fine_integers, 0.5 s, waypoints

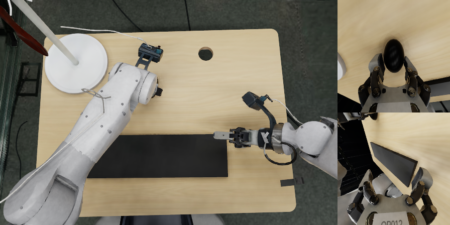R 391 -179 75, 11 78 -61, 0 -62 -79, 111. L 557 43 15, 23 -8 -97, -34 -94 0, 54. Camera 313 -27 873, 19 1 -98, -1 -100 -1
39122,-17859,7490,-22355,548,-1264,11109,55721,4338,1502,30324,-5354,3714,5410

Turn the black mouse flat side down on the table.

39132,-17870,7515,-22354,548,-1264,11010,55733,4350,832,30324,-5353,3710,4789
